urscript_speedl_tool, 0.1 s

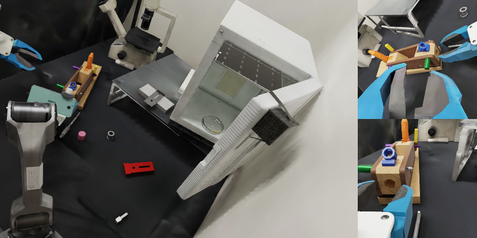R -190 801 787, 9 25 96, 99 1 -10, 45. L -323 666 802, 82 48 32, 5 49 -87, 29. Camera 867, 26 66 71, 93 -37 0

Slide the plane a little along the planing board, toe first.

speedl(in_tool([0.005, -0.001, 0.015, 0.00, 0.00, 0.00]), a=5) # right
rq_move(176) # right
speedl(in_tool([0.000, 0.000, 0.000, 0.00, 0.00, 0.00]), a=5) # left
rq_move(204) # left
